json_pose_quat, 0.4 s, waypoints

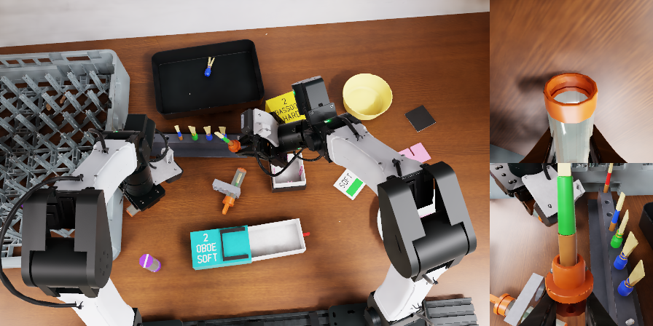R 360 0 128, 7 88 -47, 100 -7 2, 20. L 298 234 17, -10 13 -99, -79 -62 0, 20. Camera 21 11 915, 36 -2 -93, -8 -100 -1
{"right": {"position": [0.360, 0.000, 0.128], "rotation": [0.345, -0.625, -0.589, -0.379], "gripper": 0.020}, "left": {"position": [0.298, 0.234, 0.017], "rotation": [0.038, -0.896, 0.435, 0.075], "gripper": 0.020}}

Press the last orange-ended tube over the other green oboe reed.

{"right": {"position": [0.345, -0.002, 0.128], "rotation": [0.331, -0.591, -0.610, -0.411], "gripper": 0.016}, "left": {"position": [0.303, 0.230, 0.042], "rotation": [0.037, -0.899, 0.433, 0.059], "gripper": 0.000}}
